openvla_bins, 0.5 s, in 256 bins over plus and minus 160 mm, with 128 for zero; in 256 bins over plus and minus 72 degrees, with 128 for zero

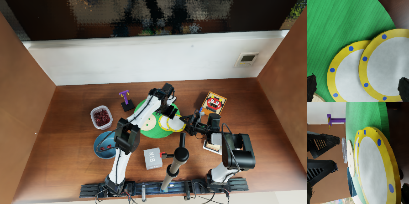R 174 125 988, -85 -21 48, 26 62 74, 89. L 82 72 1000, 26 42 87, 84 34 -42, 90. Camera 1012, -2 -55 -83

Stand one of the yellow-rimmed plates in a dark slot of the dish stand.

128 128 128 128 128 128 242 128 128 128 128 128 128 243
